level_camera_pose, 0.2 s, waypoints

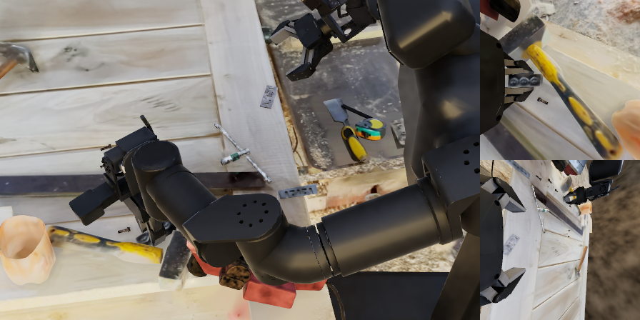R 72 1055 1130, -80 56 -21, -27 -1 96, 107. L -170 1158 771, 9 99 -11, -59 14 79, 29. Camera 1173, 0 77 63, 100 0 0
R518764533420556479473499596107 L457789443509599489441514579029

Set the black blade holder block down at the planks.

L455769446508599489440514579000
